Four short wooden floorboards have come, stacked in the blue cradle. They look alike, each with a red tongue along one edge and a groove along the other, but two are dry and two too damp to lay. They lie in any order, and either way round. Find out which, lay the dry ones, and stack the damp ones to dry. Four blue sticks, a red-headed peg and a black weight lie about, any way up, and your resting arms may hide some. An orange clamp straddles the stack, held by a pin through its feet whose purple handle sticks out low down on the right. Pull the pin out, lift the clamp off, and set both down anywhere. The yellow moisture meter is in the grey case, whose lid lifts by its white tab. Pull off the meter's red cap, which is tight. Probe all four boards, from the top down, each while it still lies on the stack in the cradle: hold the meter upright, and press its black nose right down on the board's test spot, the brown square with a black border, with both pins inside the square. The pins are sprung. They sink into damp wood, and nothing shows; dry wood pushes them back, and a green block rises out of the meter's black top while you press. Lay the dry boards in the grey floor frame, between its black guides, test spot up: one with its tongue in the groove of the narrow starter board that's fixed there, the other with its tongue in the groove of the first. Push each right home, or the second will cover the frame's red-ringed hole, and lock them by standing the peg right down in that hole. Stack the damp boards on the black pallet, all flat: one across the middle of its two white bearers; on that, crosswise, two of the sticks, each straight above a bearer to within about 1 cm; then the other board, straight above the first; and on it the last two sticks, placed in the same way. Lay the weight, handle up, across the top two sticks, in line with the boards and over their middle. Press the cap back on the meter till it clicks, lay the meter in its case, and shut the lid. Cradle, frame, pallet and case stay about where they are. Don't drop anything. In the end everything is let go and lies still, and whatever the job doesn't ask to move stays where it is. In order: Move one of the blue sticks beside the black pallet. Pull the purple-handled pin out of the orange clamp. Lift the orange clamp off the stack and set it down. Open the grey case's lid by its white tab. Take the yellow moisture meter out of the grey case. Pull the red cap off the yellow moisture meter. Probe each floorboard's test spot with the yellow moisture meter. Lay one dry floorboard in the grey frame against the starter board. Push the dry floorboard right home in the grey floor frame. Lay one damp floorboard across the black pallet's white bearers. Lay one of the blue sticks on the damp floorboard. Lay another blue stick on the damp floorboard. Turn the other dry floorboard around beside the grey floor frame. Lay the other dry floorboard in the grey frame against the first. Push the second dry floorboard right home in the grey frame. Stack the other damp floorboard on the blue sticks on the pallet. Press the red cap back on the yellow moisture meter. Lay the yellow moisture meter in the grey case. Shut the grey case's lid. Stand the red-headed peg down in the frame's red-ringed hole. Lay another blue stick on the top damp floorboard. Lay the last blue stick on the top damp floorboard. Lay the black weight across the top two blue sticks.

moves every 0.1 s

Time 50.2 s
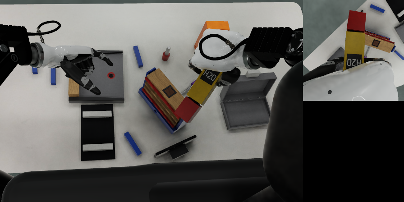C565 R553644329512599488419517556039e627573305 L498667337590524463525540588093e430612275

L536490502488500494500e511497521
L536490500487500495500e512495521
L535491497486500496500e512494521
L534490493486502497500e513493520
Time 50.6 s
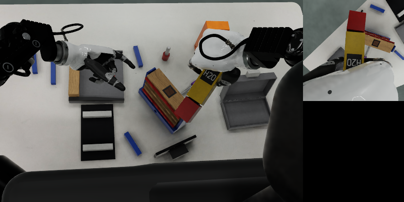C565 R553644329512599488419517556039e627573305 L511664336592509461527556578093e434610283

L532490490486503498500e514492519
L530491489486503499500e514491518
L527492488486503500500e515490517
L525492486486504500500e515490516
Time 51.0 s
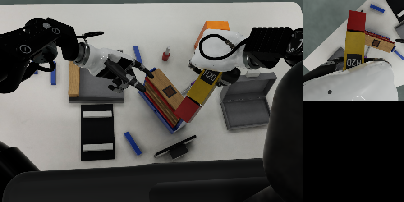C565 R553644329512599488419517556039e627573305 L523661331591498458530572563093e440607290

L523491485487504501500e515490515
L520492486488504502500e514489513
L517493486489504502500e514490511
L515493487491504502500e513491510
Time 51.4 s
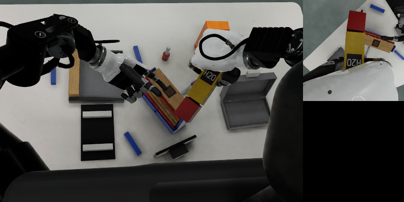C565 R553644329512599488419517556039e627573305 L529659326589493456531582549093e445603295

L512494489492503501500e511491508
L510495489493503501500e510492507
L508496491495503502500e508494505
L506496494496502501500e506496504
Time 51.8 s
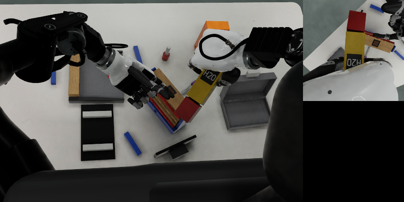C565 R553644329512599488419517556039e627573305 L534656322588489454531587538093e449600297

L503498496e504497502
L501500498e502499501
hold
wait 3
L504500498500500500486
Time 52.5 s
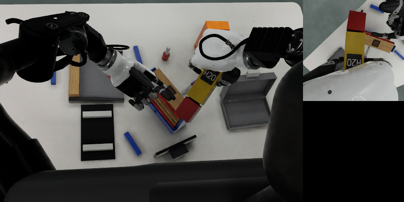C565 R553644329512599488419517556039e627573305 L534656321588489453531588537093e449599298

L507501497501501499486
L508501496502501499476
L508502496501500499482
L508501496501500499495
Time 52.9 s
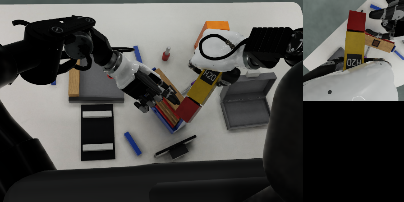C565 R553644329512599488419517556039e627573305 L537657320587489453532587538062e450600298

L506501497e505495503
L505500497e506494503
L506497497
L506498497
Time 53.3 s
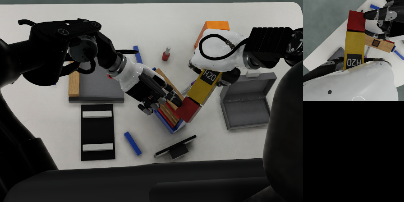C565 R553644329512599488419517556039e627573305 L539657318587489452532586539062e451598299

L505499497
L504499498
L504499498
L504499498
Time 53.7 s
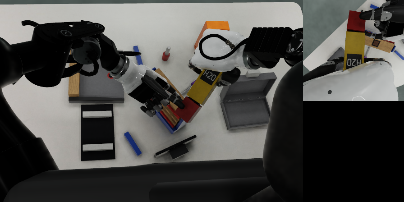C565 R553644329512599488419517556039e627573305 L541657317587489453532586539062e452598299

L505499498
L504499499
L504498498
L504498498
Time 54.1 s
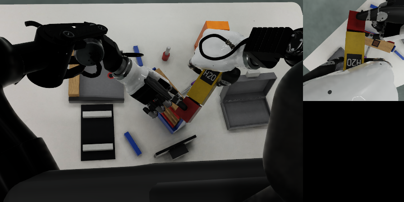C565 R553644329512599488419517556039e627573305 L543657316587489453532586539062e452598299

L504498498
L504499499
L504499499
L504499498
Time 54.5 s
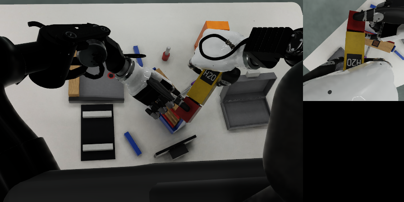C565 R553644329512599488419517556039e627573305 L544656316587489453532586539062e453598300

L503499499500500499460
L502499500500500499460
L501499500500500500468
L500500500500500500477
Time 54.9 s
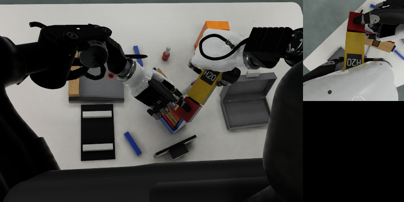C565 R553644329512599488419517556039e627573305 L545656315587488452533586539028e453598300

L500500501500500500477
L500500500500500500477
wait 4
R499500500500500500537
R499500500500500500537
R500500500500500500527
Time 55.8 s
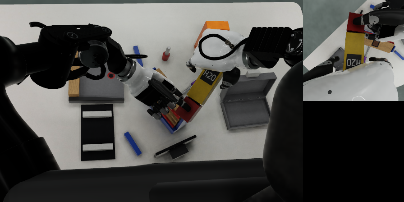C565 R552644329512599488419517556062e626573305 L545656316587488452533586539028e453598300

R501500500500500500507
hold
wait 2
R499499500498502504500 L500502501504500499490
R499498499495504507500 L501503503508500497490
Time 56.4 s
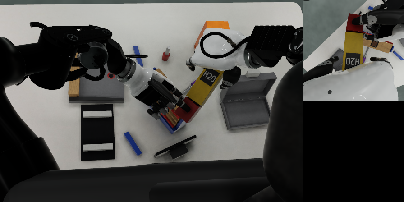C565 R552644329510599487419515557066e627573305 L545657315587489452533585541028e452598300

R500496499494504508500 L502503504509500496490
R501494501494504509500 L501504503509500497490
R502493502494504509500e516501492 L501503503509499497490
R502493503494504509500e515502492 L501503504509499496490
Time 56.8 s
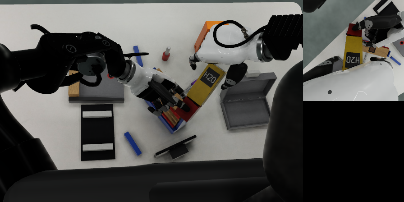C565 R552641329495597477421510560066e634575303 L545658317586493450538575554028e450600298

R503493503495504509500 L501503504509499496490
R503495503494503509500 L501503504509499497490
R503497502494503509500 L501503504509500497490
R503497503495503510500 L502503504509500496490
